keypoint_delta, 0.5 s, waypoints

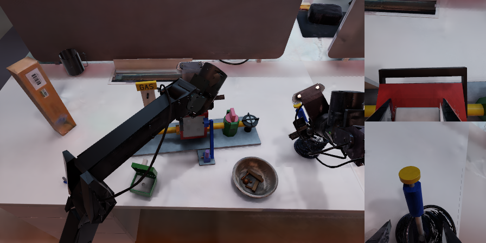R 349 530 434, 11 62 77, 89 -41 20, 44. L 10 505 502, -6 66 75, 100 0 8, 36. Camera 707, -3 77 63, 100 4 0

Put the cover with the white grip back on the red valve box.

R442483524504498501496502499 L502506502489500501513500503
